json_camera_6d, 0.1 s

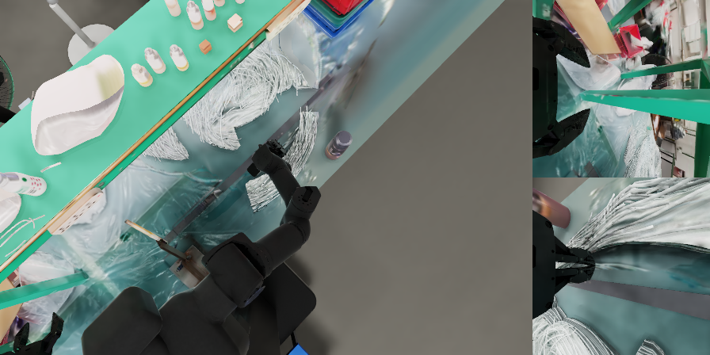R 69 -133 1484, 26 -15 95, -70 -70 8, 0. L -810 492 1174, -30 -66 69, 93 -36 5, 95. Camera 1468, 0 -16 -99
{"right": {"position": [0.069, -0.133, 1.484], "rotation": [-0.659, 0.692, 0.295, -0.705, -0.705, 0.081], "gripper": 0.000}, "left": {"position": [-0.810, 0.492, 1.174], "rotation": [-0.213, -0.655, -0.725, 0.931, -0.361, 0.053], "gripper": 0.095}}

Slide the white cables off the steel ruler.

{"right": {"position": [0.079, -0.162, 1.488], "rotation": [-0.658, 0.671, 0.342, -0.706, -0.708, 0.032], "gripper": 0.000}, "left": {"position": [-0.810, 0.492, 1.174], "rotation": [-0.213, -0.655, -0.725, 0.931, -0.361, 0.053], "gripper": 0.095}}
